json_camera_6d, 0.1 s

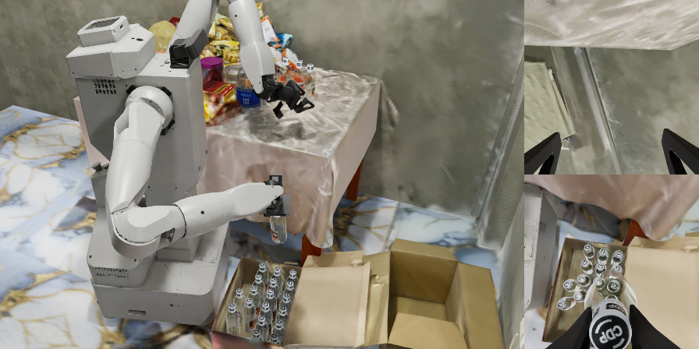R 51 126 1630, 11 32 94, 99 2 -12, 29. L 176 -293 1855, 78 9 61, -37 -73 57, 79. Camera 1678, 0 -83 -56
{"right": {"position": [0.051, 0.126, 1.630], "rotation": [0.055, -0.946, 0.319, 0.992, 0.017, -0.123], "gripper": 0.029}, "left": {"position": [0.176, -0.293, 1.855], "rotation": [-0.502, 0.676, 0.540, -0.367, -0.732, 0.575], "gripper": 0.079}}

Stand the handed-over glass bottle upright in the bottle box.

{"right": {"position": [0.037, 0.147, 1.641], "rotation": [0.061, -0.944, 0.324, 0.993, 0.025, -0.115], "gripper": 0.000}, "left": {"position": [0.174, -0.297, 1.877], "rotation": [-0.514, 0.707, 0.485, -0.445, -0.704, 0.554], "gripper": 0.080}}
